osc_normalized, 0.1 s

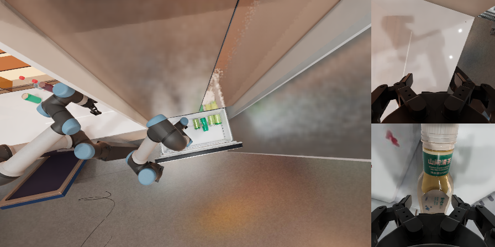R 381 -278 80, -41 22 -88, -47 -88 0, 81. L 326 250 571, -1 1 -100, -67 -74 0, 85. Camera 273 -430 1492, 18 6 -98, 35 -94 1

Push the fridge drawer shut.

[0.013, -0.004, 0.052, 0.000, 0.000, 0.000, -0.91, 0.000, 0.000, 0.000, 0.000, 0.000, 0.000, -1.00]
